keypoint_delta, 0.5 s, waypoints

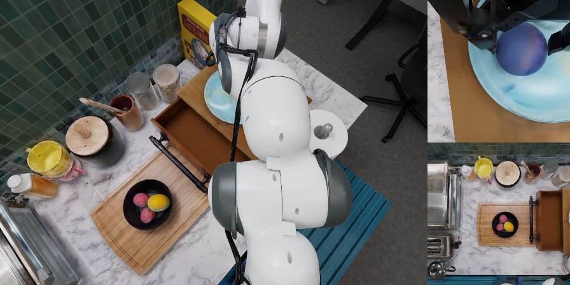R 122 781 534, 0 100 0, -81 0 -59, 77. Camera 943, 0 93 35, 100 0 0

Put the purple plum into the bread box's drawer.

R465434464476500463526500536
